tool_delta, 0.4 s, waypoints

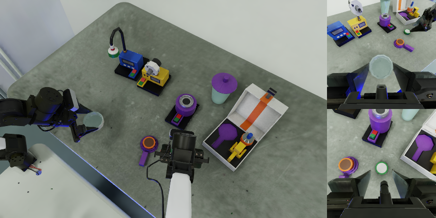R 63 774 273, 8 86 51, 99 0 -16, 59. L -241 711 364, 64 72 28, 39 1 -92, 66. Camera 821, 0 87 50, 100 0 0

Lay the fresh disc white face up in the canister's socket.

R499500533500501500501 L500500500500500500490
